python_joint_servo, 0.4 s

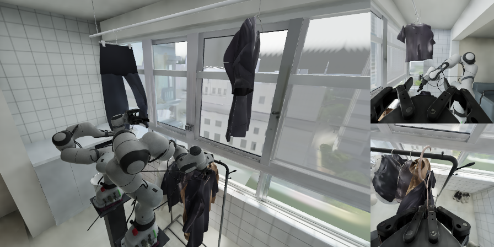R joints 14 -28 -32 -161 9 165 -42, 465 -325 1345, 52 12 -84, 25 -97 1, 6. L joints -39 -78 55 -152 -44 109 86, 290 158 1683, 4 -99 14, -100 -3 2, 88. Camera -332 -856 2101, 69 63 -35, 68 -73 1
right.servo_j([0.244, -0.488, -0.554, -2.817, 0.160, 2.882, -0.736])
right.gripper.move(0.006)
left.servo_j([-0.673, -1.359, 0.954, -2.652, -0.764, 1.899, 1.496])
left.gripper.move(0.088)

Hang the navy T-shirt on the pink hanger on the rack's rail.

right.servo_j([0.435, -0.360, -0.679, -2.749, 0.287, 2.955, -0.794])
right.gripper.move(0.000)
